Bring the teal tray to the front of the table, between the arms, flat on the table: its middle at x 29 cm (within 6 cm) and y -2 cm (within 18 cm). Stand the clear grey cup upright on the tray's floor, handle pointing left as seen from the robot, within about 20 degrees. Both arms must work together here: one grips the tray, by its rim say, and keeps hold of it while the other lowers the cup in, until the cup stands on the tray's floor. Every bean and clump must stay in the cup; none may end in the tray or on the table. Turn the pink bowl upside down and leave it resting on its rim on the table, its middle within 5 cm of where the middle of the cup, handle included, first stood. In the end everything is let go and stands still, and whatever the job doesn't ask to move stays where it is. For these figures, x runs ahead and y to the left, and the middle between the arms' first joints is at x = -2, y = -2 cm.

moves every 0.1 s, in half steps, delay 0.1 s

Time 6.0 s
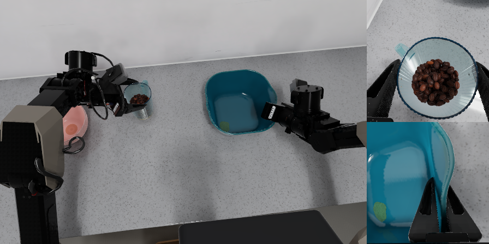C567 R567669338477570568594534497009 L469657340578555531537501407084

R500484496 L504462484
R499476494 L506442479
R497472494 L510428481
R494472495 L509424487508502499490
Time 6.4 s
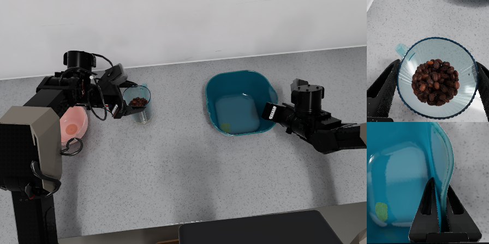C567 R567667336479571567594533496008 L469654336577557529537496407084

R496476498 L509432489508502499490
R496478500 L507444493508500499490
R496480502 L507452495508500499490
R494478503 L507458495506502499490
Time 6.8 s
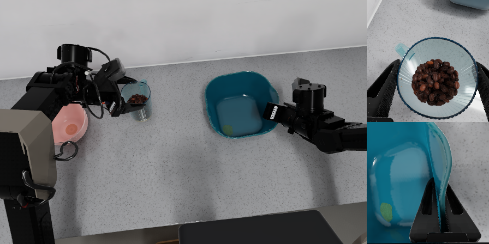C567 R567665335479572566595532496008 L470647334577557530537498407084

R496478504 L505464494
R495478506 L504466496
R495478506 L504464498506500499490
R493476505 L504462498506500499490
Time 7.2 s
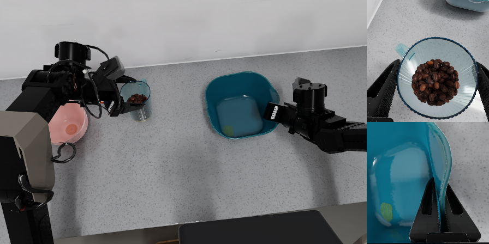C567 R567664334479572566595531496008 L471643332577557529537497407084

R493476505 L504464498508502499490
R493480507 L504472500508502499490
R495484508 L504478500506502499490
R495484508 L504482500
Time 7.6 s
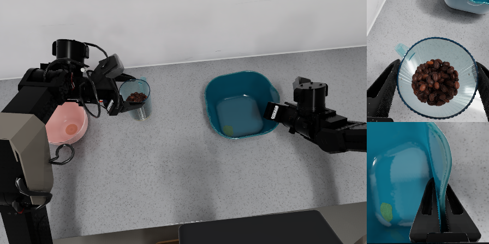C567 R567663334479572566595531496008 L471641332577557530538498407084

R495484508 L504482500
R495486508 L504482502
R497488506 L504482502
R498492504 L502484502
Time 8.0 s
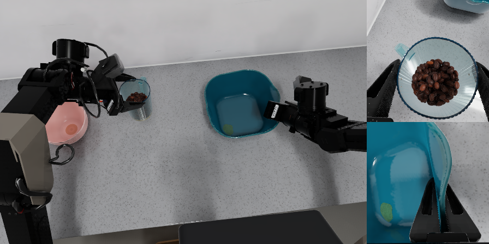C567 R567662335479572567595531496008 L471640332577556530537498407084

R498494502 L502488500
R498496502 L500494500
hold
hold
